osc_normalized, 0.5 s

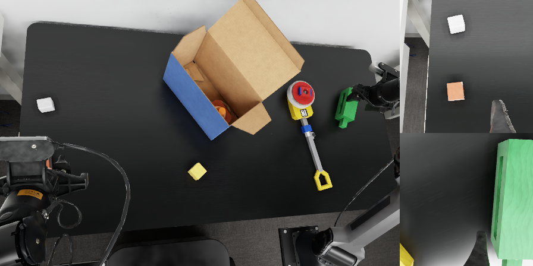R 408 -568 94, 12 -9 -99, -46 -89 3, 64. L 259 317 269, 57 -3 -82, -6 -100 0, 38. Camera 163 197 850, 22 -27 -94, -12 -96 25

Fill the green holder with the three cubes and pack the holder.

[-0.018, -0.018, -0.022, 0.015, 0.001, -0.017, -0.29, 0.000, 0.000, 0.000, 0.000, 0.000, 0.000, 0.24]
